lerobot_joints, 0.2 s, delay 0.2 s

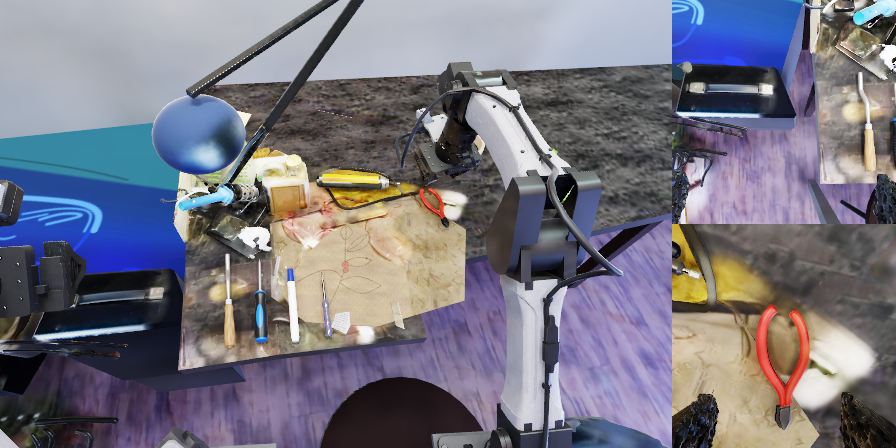R joints 2 138 132 -75 0 -14, 502 -208 89, 14 1 -99, 27 -96 3, 61. L joints 48 69 90 -83 23 39, 208 365 313, 58 6 -82, 5 -100 -4, 94. Camera -1 32 709, 54 -3 -84, -5 -100 0
{"right_j1.pos": 2.3, "right_j2.pos": 138.4, "right_j3.pos": 131.8, "right_j4.pos": -75.0, "right_j5.pos": 0.1, "right_j6.pos": -13.9, "right_grip.pos": 65, "left_j1.pos": 47.7, "left_j2.pos": 69.0, "left_j3.pos": 90.3, "left_j4.pos": -82.9, "left_j5.pos": 22.7, "left_j6.pos": 39.4, "left_grip.pos": 100}

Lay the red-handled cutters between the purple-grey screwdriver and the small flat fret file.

{"right_j1.pos": 0.8, "right_j2.pos": 147.0, "right_j3.pos": 141.3, "right_j4.pos": -80.7, "right_j5.pos": -2.3, "right_j6.pos": -17.8, "right_grip.pos": 65, "left_j1.pos": 47.7, "left_j2.pos": 69.0, "left_j3.pos": 90.3, "left_j4.pos": -82.9, "left_j5.pos": 22.7, "left_j6.pos": 39.4, "left_grip.pos": 100}
